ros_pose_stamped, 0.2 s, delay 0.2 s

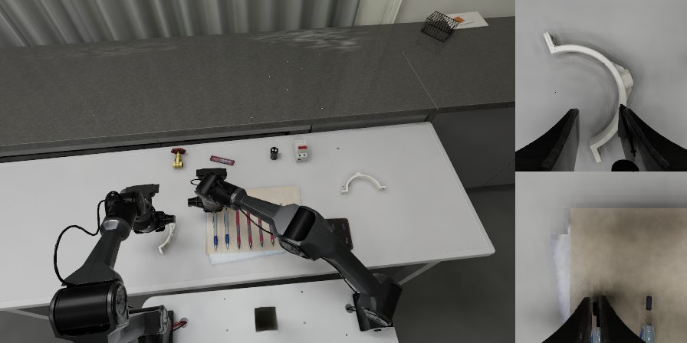R 326 134 23, 13 8 -99, 0 -100 -8, 2. L 261 295 87, 27 1 -96, 2 -100 0, 29. Camera -109 9 942, 52 -2 -85, -8 -100 -2
right_pose: {position: {x: 0.3265, y: 0.1343, z: 0.0227}, orientation: {x: -0.997, y: 0.001, z: -0.063, w: 0.039}}
right_gripper: {position: 0.0025}
left_pose: {position: {x: 0.2611, y: 0.2945, z: 0.0873}, orientation: {x: -0.991, y: -0.010, z: -0.135, w: 0.002}}
left_gripper: {position: 0.0290}

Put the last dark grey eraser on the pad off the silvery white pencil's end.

right_pose: {position: {x: 0.3256, y: 0.1324, z: 0.0178}, orientation: {x: -0.998, y: 0.001, z: -0.059, w: 0.035}}
right_gripper: {position: 0.0175}
left_pose: {position: {x: 0.2610, y: 0.2945, z: 0.0873}, orientation: {x: -0.991, y: -0.010, z: -0.135, w: 0.002}}
left_gripper: {position: 0.0304}
